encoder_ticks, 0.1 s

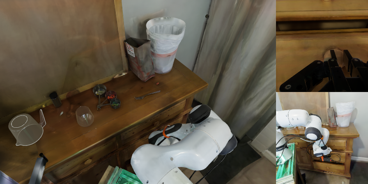R joints -26 89 23 -110 -15 201 -67, 463 150 -381, 21 43 -88, -84 54 7, 19. Camera -198 -13 860, 62 30 -73, 42 -91 -1
1755,3057,2314,798,1872,4330,1290,19

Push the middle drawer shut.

1794,3079,2316,841,1898,4339,1302,20
